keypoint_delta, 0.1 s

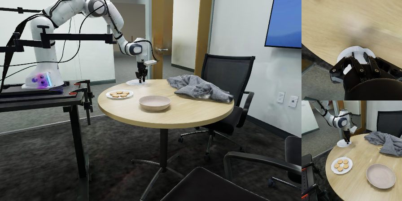R -73 390 1567, 0 100 3, -58 3 -81, 43. Camera 415, 0 34 94, 100 0 0

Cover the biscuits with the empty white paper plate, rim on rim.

R485508507497502489503498496
